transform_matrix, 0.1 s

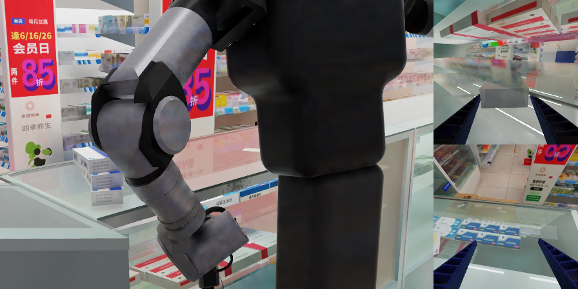R 345 -411 210, 77 32 -55, 39 -92 1, 103. L 167 152 -110, 86 -42 -28, 42 91 -8, 86. Camera -759 676 297, 83 -51 -21, -53 -85 0
right matrix: 0.505 0.390 0.770 0.345 0.225 -0.921 0.319 -0.411 0.833 0.012 -0.552 0.210; gripper: 0.103
left matrix: -0.285 0.416 0.863 0.167 0.046 0.906 -0.421 0.152 -0.957 -0.080 -0.277 -0.110; gripper: 0.086

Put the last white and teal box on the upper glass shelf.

left matrix: -0.266 0.398 0.878 0.167 0.066 0.916 -0.395 0.157 -0.962 -0.047 -0.270 -0.110; gripper: 0.090
